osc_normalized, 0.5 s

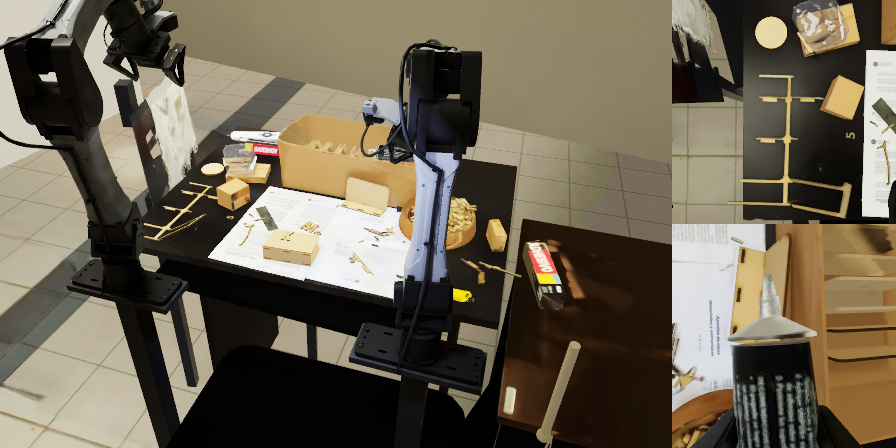R 392 -136 165, 27 37 -89, 96 -3 28, 32. L 271 326 314, 44 1 -90, 2 -100 0, 98. Camera -636 -347 712, 78 26 -57, 32 -95 0

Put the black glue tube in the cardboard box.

[0.349, 0.182, 0.002, -0.002, -0.055, -0.020, 0.43, 0.000, 0.000, 0.000, 0.000, 0.000, 0.000, -1.00]
